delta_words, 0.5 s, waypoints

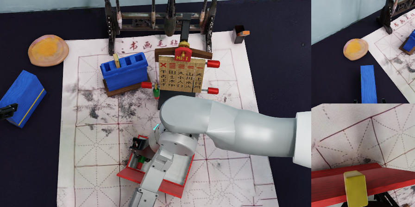R -28 786 225, -28 96 9, -91 -29 29, 15. L -336 701 321, 27 77 58, 90 1 -43, 51. Camera 808, 0 91 41, 100 0 0

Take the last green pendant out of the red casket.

R right 26 up 43 near 2 ccw 5 close 15 L right 1 up 1 tipaway 0 open 1
